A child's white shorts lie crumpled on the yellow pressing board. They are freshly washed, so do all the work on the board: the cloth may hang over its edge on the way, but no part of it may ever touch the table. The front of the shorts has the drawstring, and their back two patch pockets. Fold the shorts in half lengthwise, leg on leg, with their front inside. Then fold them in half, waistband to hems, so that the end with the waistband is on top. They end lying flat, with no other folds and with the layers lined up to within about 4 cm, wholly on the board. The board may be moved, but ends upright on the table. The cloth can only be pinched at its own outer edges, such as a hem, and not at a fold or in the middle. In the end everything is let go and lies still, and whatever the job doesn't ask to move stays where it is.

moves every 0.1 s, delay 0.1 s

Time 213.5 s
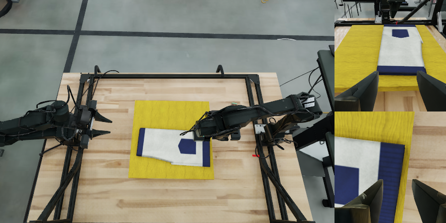C566 R541722318491599509599509505032 L442708322594535496497496400040

R501504499497505496500 L489498497501499499500
R500503500497505497500 L490499498
R501504500497504497500 L491499499
R501503500497504497500 L492499498
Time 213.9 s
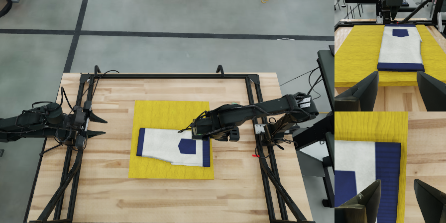C566 R541724318496600504600504498036 L437707321594534497498497400040

R500501500498503498500 L495499499
R500504499 L498499500
R500506499
R501507500
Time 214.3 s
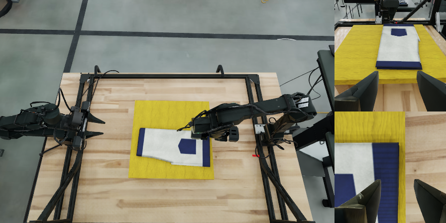C566 R541725318498600502600502495036 L436707321594534497498497400040

R500506500
R500506500
R501505500
R501506500
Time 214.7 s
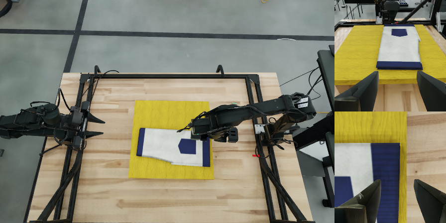C566 R541727318498600502600502495036 L436707321594534497498497400040

R500505500
R500504500
R500504500
R501505501
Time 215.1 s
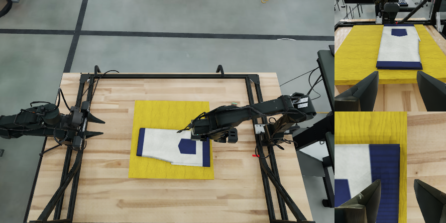C566 R541729318498600502600502495036 L436707321594534497498497400040

R500505501
R500506500
R501506500
R501504500
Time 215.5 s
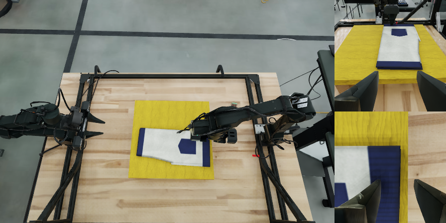C566 R541731318498600502600502495036 L436707321594534497498497400040

hold
hold
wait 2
R499499501
R498498501500499499500
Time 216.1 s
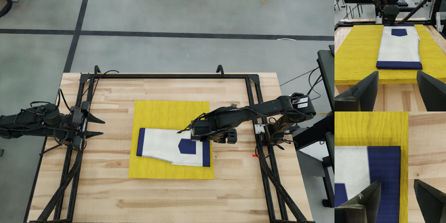C566 R541731318498600502600503495036 L436707321594534497498497400040

R498499500500498500464
R498499500500499500464
R500501500500500500477
R499500500500500500488
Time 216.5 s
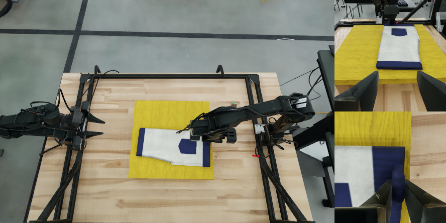C566 R541731318498600502600502496012 L436707321594534497498497400041

R500500500500500500488
R500500500500500500488
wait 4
R498493500
R498488500500500501490
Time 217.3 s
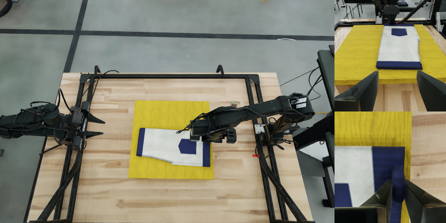C566 R541730318498600502600502496012 L436707321594534497498497400041

R495478500501500507490
R494472500501500511490
R493469500501500514490
R493470500500500514490
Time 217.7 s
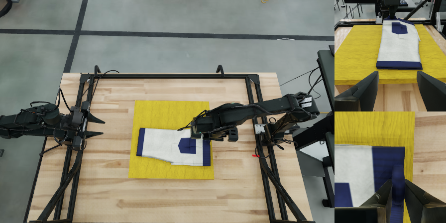C566 R539722318489599503599512496012 L436707321594534497498497400041

R496482500500500509490
R498494501
hold
hold
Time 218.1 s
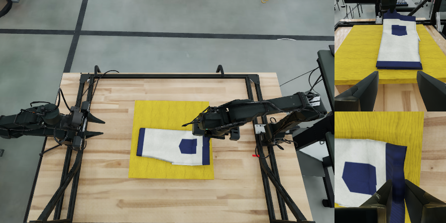C566 R538715318478598503598522496012 L436707321594534497498497400041

hold
hold
R501490500500500504490
R501480501501499508490
R502468502501499513490
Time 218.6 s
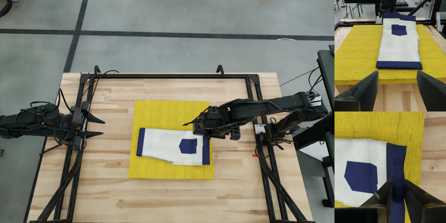C566 R538712319474596504596527496012 L436707321594534497498497400041

R502460502501498517490
R502455502500498519490
R503456503501499518490
R504454503501499518490
